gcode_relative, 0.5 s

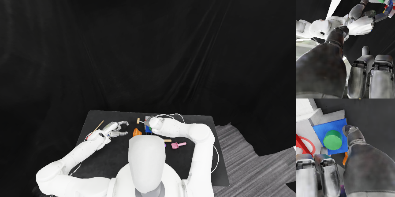R 514 -32 100, 8 -16 -98, -91 -42 0, 52, tips -39 -64 204, -39 -127 203, -19 -75 100, -1 -79 94, 18 -86 82. L 439 153 225, 8 -91 -41, 98 -1 21, 48, tips -48 67 200, -47 125 199, -27 76 99, -7 78 93, 13 87 85. Camera -89 -5 1209, 64 0 -77, 1 -100 0

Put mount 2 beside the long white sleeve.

T1 G91 G1 X-0.3 Y0.8 Z-1.2 A0.2 B0.0 C0.3 S19.7
T1 M100 (thumb) 4.4 -10.0 -2.4
T1 M100 (index) 4.9 12.6 -2.6
T2 G91 G1 X0.0 Y0.0 Z0.0 A0.0 B0.0 C0.0 S50.1
